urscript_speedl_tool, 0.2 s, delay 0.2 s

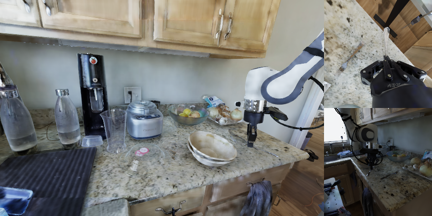R 435 335 540, 10 99 -9, -49 -3 -87, 6. Camera 398, 2 31 95, 100 -5 0

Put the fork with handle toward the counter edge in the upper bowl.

speedl(in_tool([-0.143, 0.090, -0.078, 0.04, -0.29, 0.15]), a=5)
rq_move(255)
